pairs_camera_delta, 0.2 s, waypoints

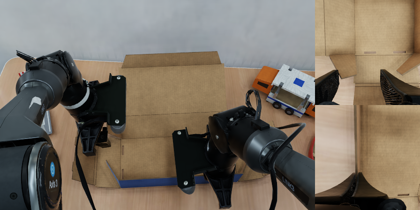R 114 151 626, 0 53 85, -6 -85 53, 3. L -115 59 657, 22 51 83, 5 85 -53, 57. Camera 655, 0 -56 -83

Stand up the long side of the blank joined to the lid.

R: position x=-2 y=+8 z=+7 rotation rx=-1.3 ry=-0.5 rz=-0.1 grip=-3 | L: position x=+3 y=+22 z=-9 rotation rx=-2.1 ry=+0.5 rz=-0.8 grip=+1
